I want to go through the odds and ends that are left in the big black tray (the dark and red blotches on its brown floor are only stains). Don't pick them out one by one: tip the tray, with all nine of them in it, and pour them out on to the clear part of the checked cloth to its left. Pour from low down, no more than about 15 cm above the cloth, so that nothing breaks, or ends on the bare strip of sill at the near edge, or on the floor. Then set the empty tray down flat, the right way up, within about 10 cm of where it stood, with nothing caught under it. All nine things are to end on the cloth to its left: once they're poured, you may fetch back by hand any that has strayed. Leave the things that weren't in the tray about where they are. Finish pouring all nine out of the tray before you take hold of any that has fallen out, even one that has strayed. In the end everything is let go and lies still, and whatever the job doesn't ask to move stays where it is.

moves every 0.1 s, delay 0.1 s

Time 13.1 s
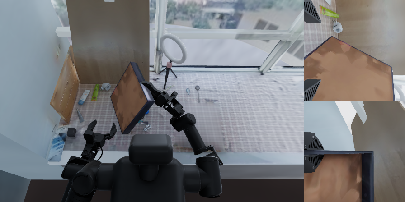C558 R486721424421467552450584478008e577757317 L432759381516526595599499484108e407739235

R508498506498500508493
R509498506498500508493
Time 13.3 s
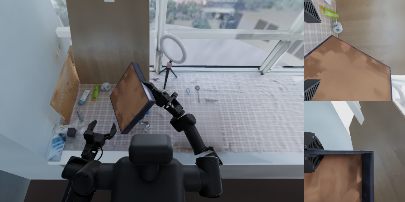C558 R487722426423465553447582477008e577757317 L432759381516526595599499484108e407739235

R511499506498500509493e504497504
R513499507498500509493e504497505
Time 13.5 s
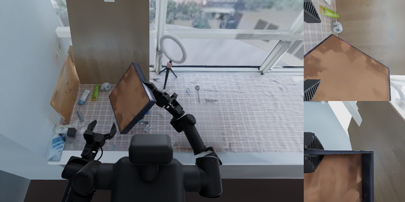C558 R488723427424464553445580476008e577757317 L432759381516526595599499484108e407739235

R511499506498499508493
R511500506498500508493
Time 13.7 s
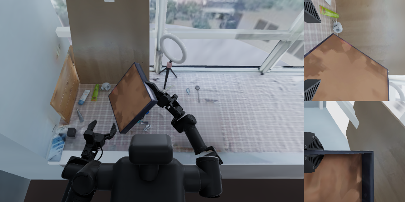C558 R491725428426461554440576474008e578757318 L432759381516526595599499484108e407739235

R510499506499500509493
R510498506499500509493
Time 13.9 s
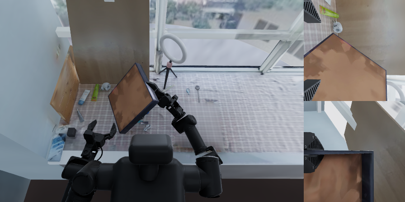C558 R493727429427460555438574473008e577757318 L432759381516526595599499484108e407739235

R509486496500500504493
R508475485503501499493
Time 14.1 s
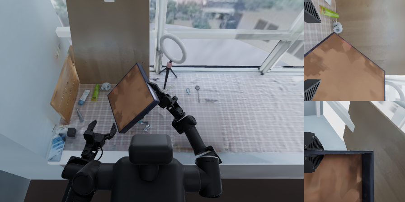C558 R494728430429458556436571472008e577757318 L432759381516526595599499484108e407739235

R513463473505501494493
R517460467506501490493
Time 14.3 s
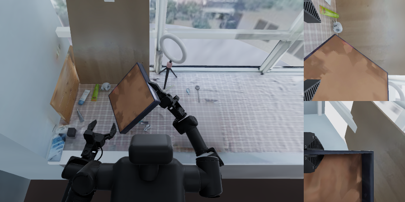C558 R495725428428458556437573473008e579757316 L432759381516526595599499484108e407739235

R520457463508502488493
R520458464508502486493e528494478
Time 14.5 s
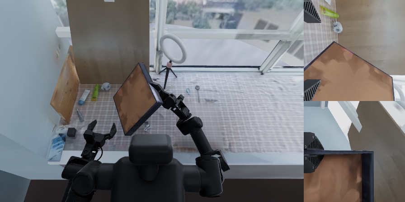C558 R499717420424465555446581477008e587756310 L432759381516526595599499484108e407739235

R517465469508502486493e524492485
R516468475508502486493
